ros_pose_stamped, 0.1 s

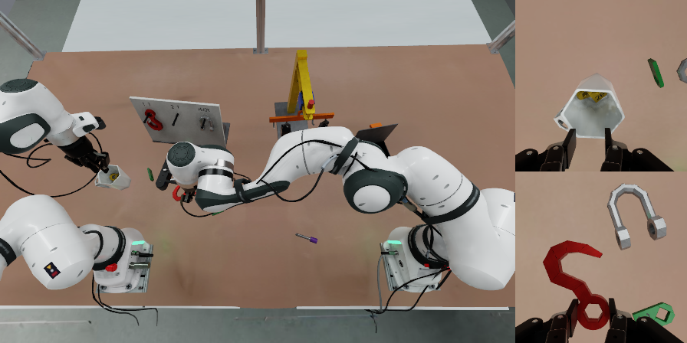R 208 275 56, 4 17 -98, 97 -23 0, 37. L 258 590 153, -22 1 -98, -5 -100 0, 35. Camera -53 19 935, 36 1 -93, -1 -100 -1
right_pose: {position: {x: 0.2084, y: 0.2750, z: 0.0561}, orientation: {x: -0.782, y: -0.618, z: -0.068, w: 0.054}}
right_gripper: {position: 0.0371}
left_pose: {position: {x: 0.2576, y: 0.5896, z: 0.1532}, orientation: {x: -0.994, y: 0.026, z: 0.111, w: 0.003}}
left_gripper: {position: 0.0350}

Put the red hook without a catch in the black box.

right_pose: {position: {x: 0.2067, y: 0.2711, z: 0.0570}, orientation: {x: -0.781, y: -0.619, z: -0.063, w: 0.054}}
right_gripper: {position: 0.0001}
left_pose: {position: {x: 0.2577, y: 0.5895, z: 0.1535}, orientation: {x: -0.993, y: 0.026, z: 0.111, w: 0.003}}
left_gripper: {position: 0.0356}
